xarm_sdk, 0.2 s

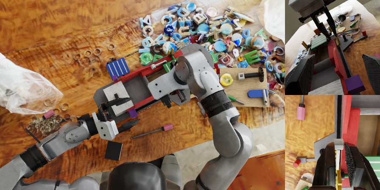R 300 -78 128, -11 19 -98, 87 49 0, 12. L 230 28 156, 42 -89 -16, -83 -31 -46, 60. Camera 117 -2 846, 23 1 -97, 4 -100 0
right.set_servo_cartesian([299.7, -78.3, 128.3, -179.9, -12.4, 119.5])
right.set_gripper_position(120)
left.set_servo_cartesian([229.9, 28.3, 155.8, -108.6, -60.7, -138.4])
left.set_gripper_position(620)

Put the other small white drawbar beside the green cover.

right.set_servo_cartesian([300.7, -77.2, 128.4, -180.3, -12.5, 119.6])
right.set_gripper_position(0)
left.set_servo_cartesian([230.1, 28.4, 156.0, -108.6, -60.9, -138.4])
left.set_gripper_position(625)
